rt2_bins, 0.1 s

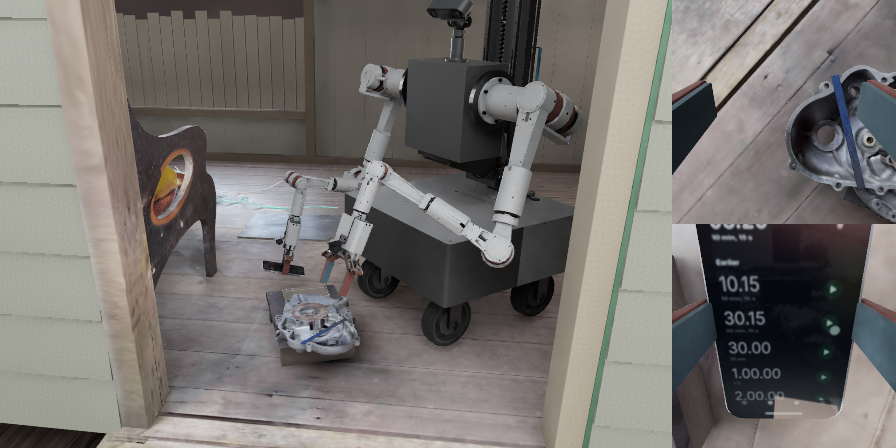R 484 -342 124, 20 -9 -98, -41 -91 0, 73. L 621 241 329, 41 3 -91, 8 -100 0, 77. Base. Camera 1294 1423 1000, -47 -81 -34, -87 50 0

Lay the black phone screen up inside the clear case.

0 124 145 144 125 120 136 64 128 128 128 128 128 128 0 128 128 128
